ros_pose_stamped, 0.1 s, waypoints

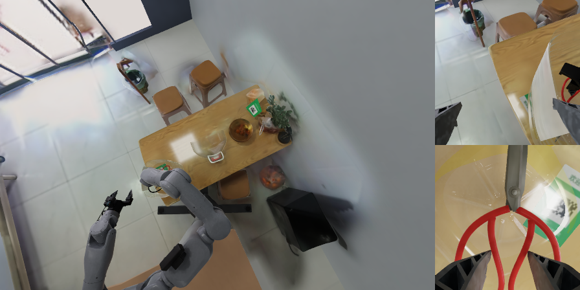R 435 -109 124, -1 -8 -100, 98 18 -2, 31. L 496 86 337, 51 -46 -73, -68 -73 -2, 81. Camera 157 -367 1402, 12 -13 -98, -73 -68 0
right_pose: {position: {x: 0.4348, y: -0.1087, z: 0.1237}, orientation: {x: 0.640, y: 0.767, z: -0.034, w: 0.024}}
right_gripper: {position: 0.0308}
left_pose: {position: {x: 0.4961, y: 0.0857, z: 0.3371}, orientation: {x: 0.862, y: -0.346, z: 0.348, w: 0.125}}
left_gripper: {position: 0.0811}

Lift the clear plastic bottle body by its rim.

right_pose: {position: {x: 0.4309, y: -0.1093, z: 0.0513}, orientation: {x: 0.662, y: 0.749, z: -0.033, w: 0.021}}
right_gripper: {position: 0.0000}
left_pose: {position: {x: 0.4960, y: 0.0880, z: 0.3348}, orientation: {x: 0.864, y: -0.345, z: 0.345, w: 0.125}}
left_gripper: {position: 0.0822}
